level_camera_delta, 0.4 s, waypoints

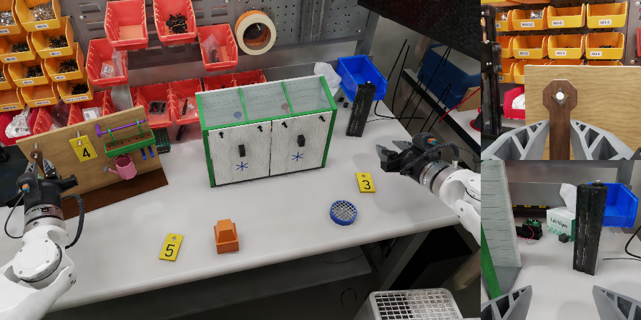R 363 622 618, -27 33 91, 96 0 28, 46. L -502 575 543, -40 -2 91, 92 -1 40, 14. Camera 774, -3 73 69, 100 3 0

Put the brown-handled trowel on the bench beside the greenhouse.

R500500500500500500499 L505497490491500496486
